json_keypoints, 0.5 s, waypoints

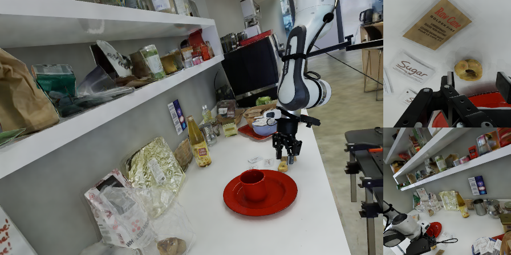R 426 -81 44, 23 21 -95, -67 74 0, 56. Camera 332 716 525, 47 -83 -29, -87 -38 -31
{"arm": {"points": [398.2, -106.8, 157.4, 451.2, -109.4, 43.4, 400.8, -53.1, 43.7]}}

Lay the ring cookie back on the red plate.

{"arm": {"points": [408.2, -103.8, 134.2, 461.6, -107.0, 20.2, 409.8, -51.1, 19.9]}}
